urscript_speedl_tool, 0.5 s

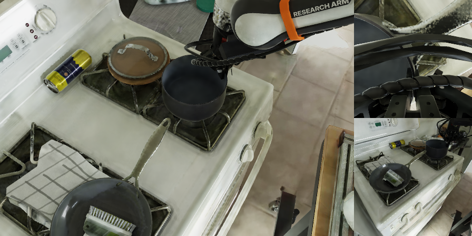R 118 668 577, -2 100 -3, 95 3 32, 5. Camera 785, 0 84 55, 100 0 0

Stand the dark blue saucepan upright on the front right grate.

speedl(in_tool([0.000, -0.001, 0.007, 0.00, 0.00, 0.01]), a=5)
rq_move(255)
